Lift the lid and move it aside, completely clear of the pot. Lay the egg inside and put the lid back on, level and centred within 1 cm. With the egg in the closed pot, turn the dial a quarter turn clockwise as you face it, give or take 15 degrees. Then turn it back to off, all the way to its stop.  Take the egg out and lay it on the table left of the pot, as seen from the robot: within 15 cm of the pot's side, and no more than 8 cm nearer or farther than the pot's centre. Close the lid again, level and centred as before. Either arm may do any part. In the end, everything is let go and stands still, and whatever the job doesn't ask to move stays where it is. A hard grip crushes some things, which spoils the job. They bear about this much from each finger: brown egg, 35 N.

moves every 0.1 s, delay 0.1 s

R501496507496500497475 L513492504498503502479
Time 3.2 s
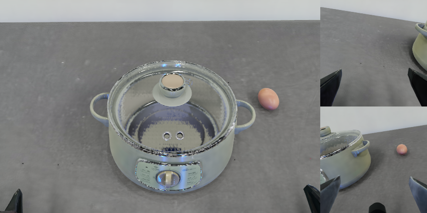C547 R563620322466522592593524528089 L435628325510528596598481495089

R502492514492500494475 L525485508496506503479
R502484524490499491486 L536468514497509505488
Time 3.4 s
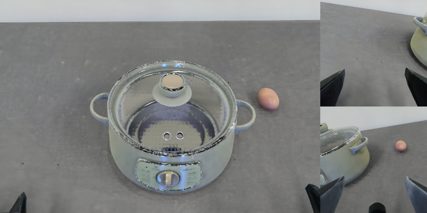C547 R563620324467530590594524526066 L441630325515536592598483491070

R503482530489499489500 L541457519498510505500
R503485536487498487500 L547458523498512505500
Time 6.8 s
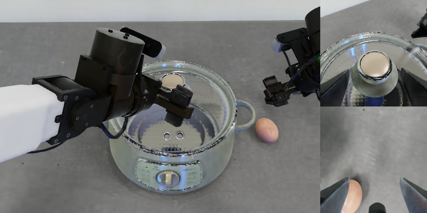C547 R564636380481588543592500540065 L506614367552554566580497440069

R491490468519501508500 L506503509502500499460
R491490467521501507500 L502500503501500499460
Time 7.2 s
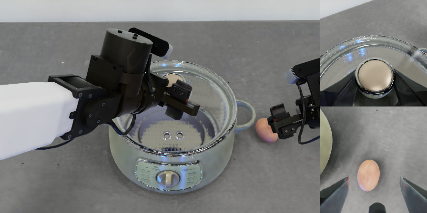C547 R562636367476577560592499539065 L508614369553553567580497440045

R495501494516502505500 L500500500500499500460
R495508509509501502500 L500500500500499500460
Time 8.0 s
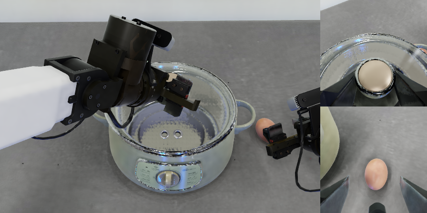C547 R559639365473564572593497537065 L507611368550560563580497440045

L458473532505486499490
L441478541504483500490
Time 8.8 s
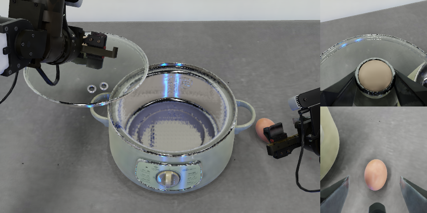C547 R560638365473563573593497536065 L463609392521562576596499474045

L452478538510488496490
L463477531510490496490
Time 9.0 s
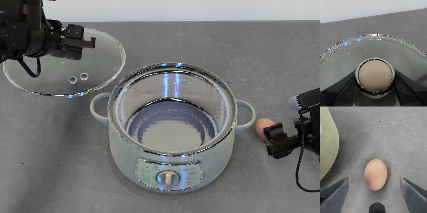C547 R560638365474563573593497536065 L452610399514561578599499483045

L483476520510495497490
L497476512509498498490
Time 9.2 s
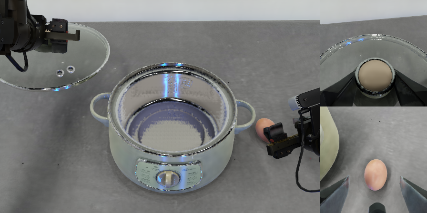C547 R560638365474563573593497536065 L444610403509560580599498490045

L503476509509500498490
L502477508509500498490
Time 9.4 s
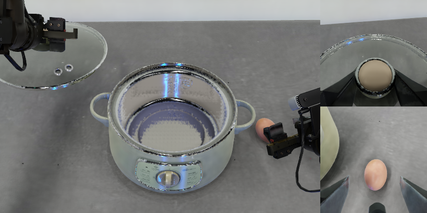C547 R560638365474563573593497536065 L445610403509560580599498490045

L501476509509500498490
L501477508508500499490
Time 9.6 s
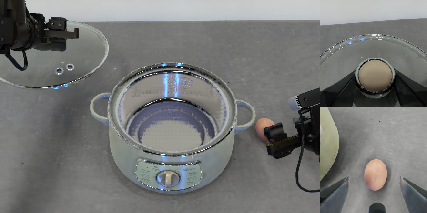C547 R560638365474563573593497536065 L445609403510559580599498490045

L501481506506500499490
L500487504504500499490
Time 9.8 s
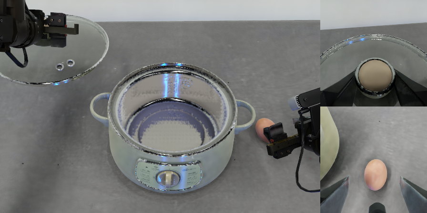C547 R560638365474563573593497536065 L445606405510556583599498490045

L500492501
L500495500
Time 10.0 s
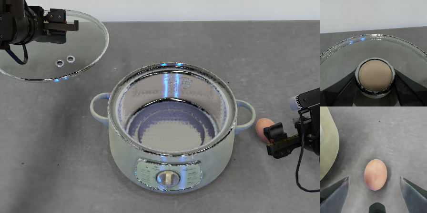C547 R560638365474563573593497536065 L445606405510555583599497490045

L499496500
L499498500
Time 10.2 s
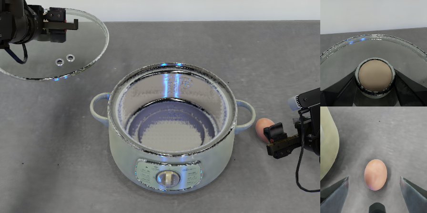C547 R560638365474563573593497536065 L445605405510554583599497490045

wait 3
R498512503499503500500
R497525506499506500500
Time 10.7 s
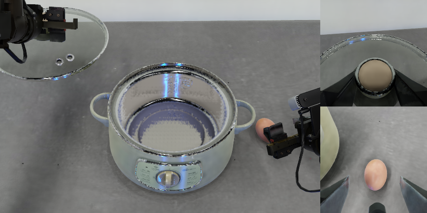C547 R559639365474563573593497536065 L445605405510554584599497490045

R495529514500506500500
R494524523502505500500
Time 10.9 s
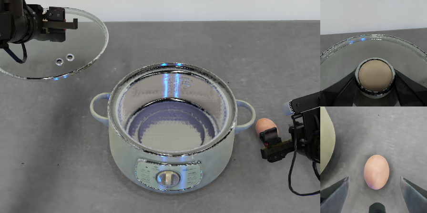C547 R559645366476565572594498533065 L445604405510554584599497490045

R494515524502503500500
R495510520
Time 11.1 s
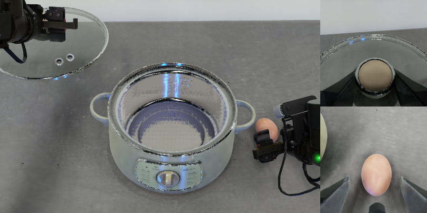C547 R557650371478564574595498530065 L445604405510554584599497490045

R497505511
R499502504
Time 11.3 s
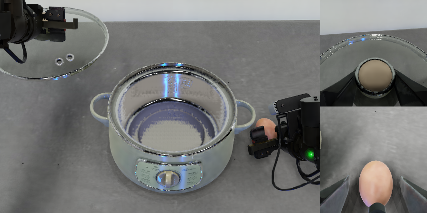C547 R557652373479564574595498530065 L445604405510554584599497490045

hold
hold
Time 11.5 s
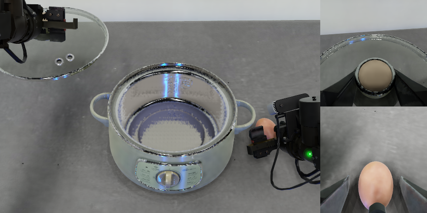C547 R557652374478564574595498530065 L445604405510554584599497490045

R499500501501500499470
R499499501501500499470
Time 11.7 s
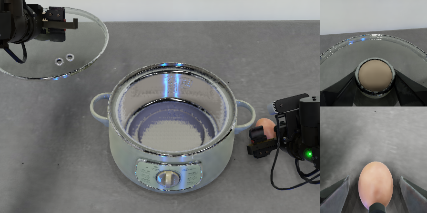C547 R557652374479564574595498530059 L445604405510554584599497490045

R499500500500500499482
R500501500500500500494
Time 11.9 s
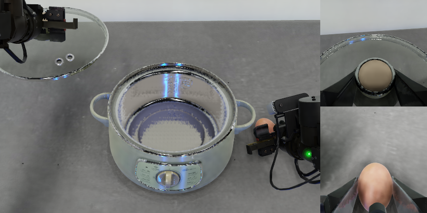C547 R556651374479563575596497529042 L445604405510554584599497490045

R500501500500500500494
R500501500500500500494
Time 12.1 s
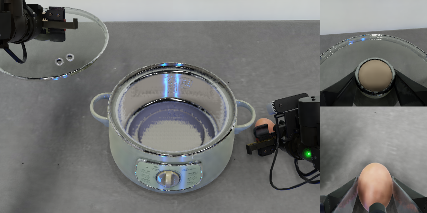C547 R556651374479563575596497529042 L445604405510554584599497490045

R501488500499498501504
R501475500499497502500
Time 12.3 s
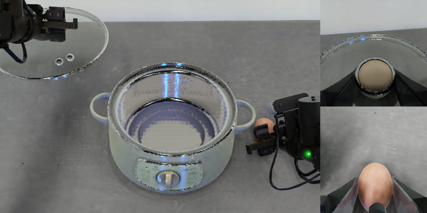C547 R556651374479564574596497530042 L445604405510554584599497490045

R501457501498494504500
R501449501497490505500
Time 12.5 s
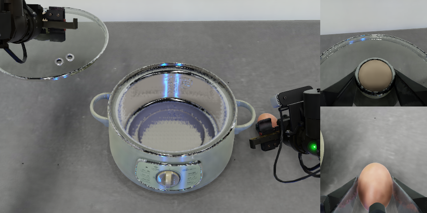C547 R557645374477564574595499531042 L445604405510554584599497490045

R498448499495489504500
R493452496493488503500
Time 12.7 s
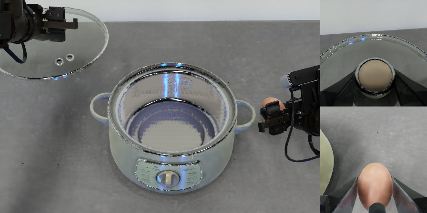C547 R557634375471563572593502536042 L445604405510554584599497490045

R483457493491489501500
R477459491490489499500
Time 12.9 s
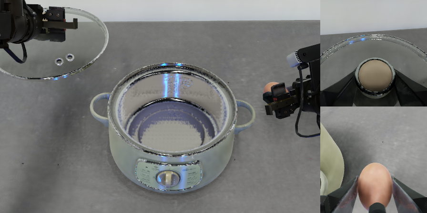C547 R555622376464566566590505543042 L445604405510554584599497490045

R466466488489490496500
R458472486488490493500
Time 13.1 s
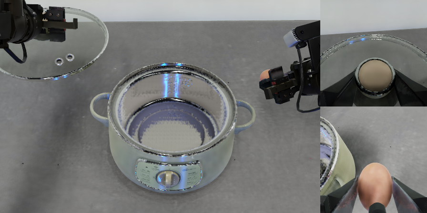C547 R551616375462569561588506548042 L445604405510554584599497490045

R452484485486492490500
R450491484486494488500
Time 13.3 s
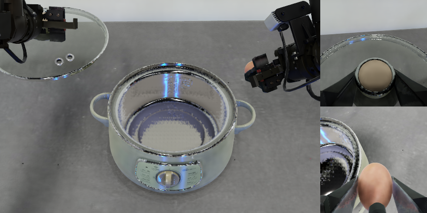C547 R539609372462576552584504554042 L445604405510554584599497490045

R450499483486495487500
R451502483486496487500
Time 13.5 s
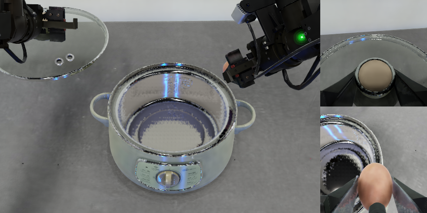C547 R531608370465582546582503557042 L445604405510554584599497490045

R456505485487498488500
R460507485489499489500
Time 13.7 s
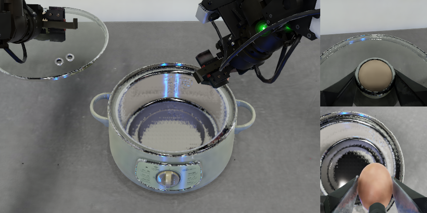C547 R519608367472589537580500560042 L445604405510554584599497490045

R469507488491499490500
R474506489492499492500
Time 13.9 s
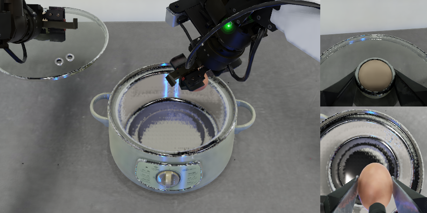C547 R513608366476591533579499561042 L445604405510554584599497490045

R489504493495500495500
R498502495497501497500
